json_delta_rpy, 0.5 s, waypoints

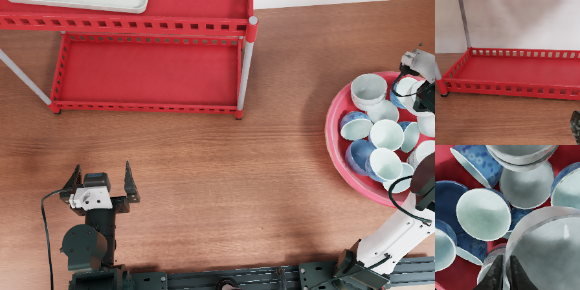R 341 -426 188, 2 7 -100, 64 -77 -5, 4. L 243 259 175, 99 3 -13, 2 -100 -3, 96. Camera 33 38 899, 33 -2 -95, -6 -100 0

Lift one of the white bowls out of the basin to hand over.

{"right": {"position": {"x": -2.2, "y": 4.7, "z": 0.8}, "rotation": {"roll": 0.3, "pitch": -0.2, "yaw": -1.3}, "grip": 0.00}, "left": {"position": {"x": 0.7, "y": -4.5, "z": 2.9}, "rotation": {"roll": -1.7, "pitch": 0.3, "yaw": -0.8}}}
